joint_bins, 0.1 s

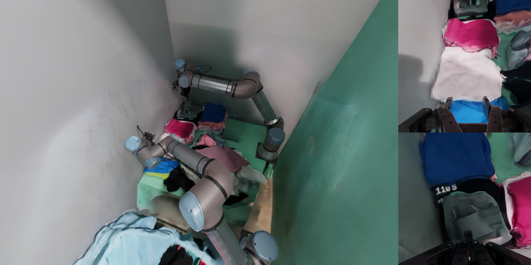R joints -89 -129 -49 -97 85 10, 737 -489 235, -8 -9 -99, 14 98 -10, 0. L joints 66 -51 70 -123 -118 -119, 733 31 167, 2 -51 -86, -100 -4 1, 55. Camera 233 546 1101, 24 -61 -75, -93 -36 0

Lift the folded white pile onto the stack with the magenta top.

136 130 123 133 131 161 0 128 128 128 128 128 128 161
